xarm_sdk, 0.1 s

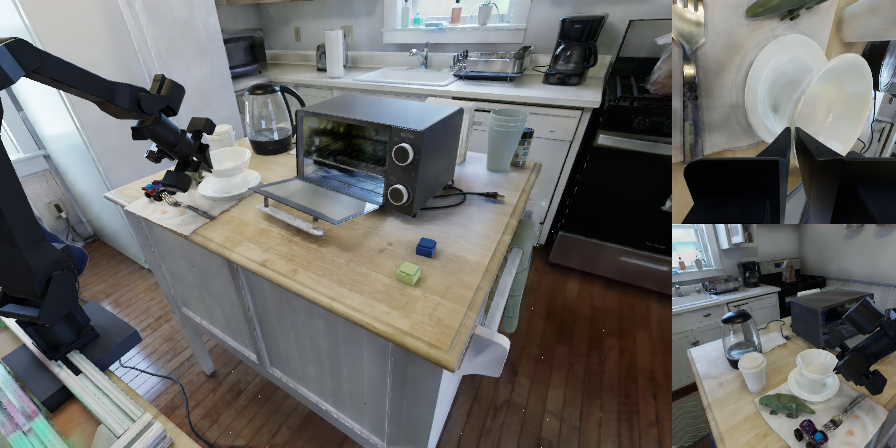R 424 119 94, 59 9 -80, 79 12 60, 2. Camera -54 -561 413, 70 46 -55, 51 -86 -5
arm.set_servo_cartesian([424.3, 119.1, 93.9, 143.3, 0.0, 98.9])
arm.set_gripper_position(22)

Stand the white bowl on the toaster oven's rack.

arm.set_servo_cartesian([425.5, 101.5, 103.1, 143.3, -0.1, 97.7])
arm.set_gripper_position(0)
